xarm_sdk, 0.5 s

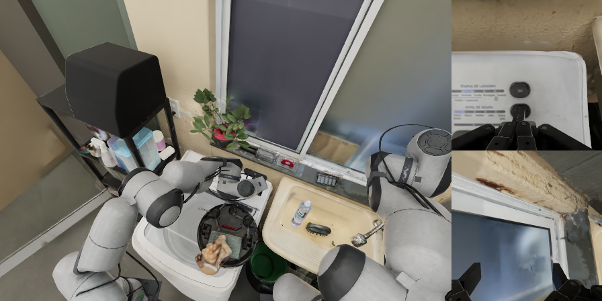R 511 -738 687, 45 -54 -71, -68 30 -67, 88. L 561 -176 237, 49 -17 -86, -34 -94 0, 0. Camera -51 -57 1315, 63 4 -78, 10 -99 3
right.set_servo_cartesian([510.6, -737.7, 687.0, -136.5, -13.6, -126.2])
right.set_gripper_position(850)
left.set_servo_cartesian([561.4, -176.2, 237.0, -179.8, -30.9, -19.7])
left.set_gripper_position(4)

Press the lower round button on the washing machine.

right.set_servo_cartesian([510.6, -737.7, 687.0, -136.6, -13.6, -126.1])
left.set_servo_cartesian([548.1, -171.8, 267.4, -180.0, -31.0, -19.7])
left.set_gripper_position(388)
